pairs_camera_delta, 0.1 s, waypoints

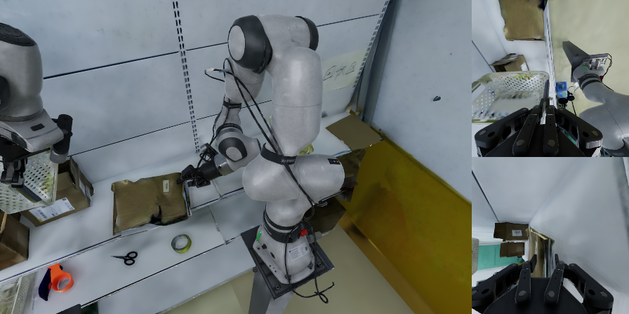R -215 107 1041, -87 41 28, 47 48 74, 45. L -497 55 585, -44 69 57, 32 72 -62, 10. Camera 874, 0 -68 -73

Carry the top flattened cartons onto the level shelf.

R: position x=+22 y=-4 z=+4 rotation rx=+0.5 ry=+1.1 rz=-1.8 grip=-1 | L: position x=-1 y=+0 z=+0 rotation rx=-0.1 ry=-0.1 rz=+0.1 grip=-10
